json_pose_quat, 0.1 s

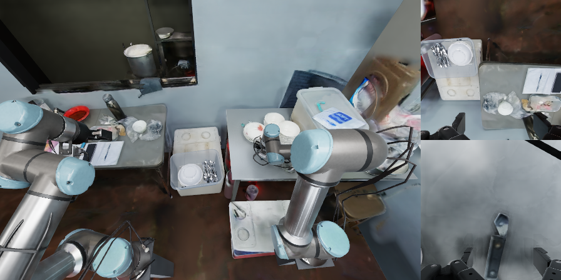R 531 -332 16, 22 -15 -96, 57 82 0, 80. L 371 457 435, 49 -1 -87, 0 100 -2, 88. Camera -97 50 971, 62 -3 -78, -7 -100 -1
{"right": {"position": [0.531, -0.332, 0.016], "rotation": [0.129, 0.295, 0.946, -0.041], "gripper": 0.080}, "left": {"position": [0.371, 0.457, 0.435], "rotation": [0.256, -0.002, 0.967, -0.007], "gripper": 0.088}}

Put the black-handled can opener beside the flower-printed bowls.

{"right": {"position": [0.531, -0.332, 0.019], "rotation": [0.131, 0.295, 0.945, -0.041]}}
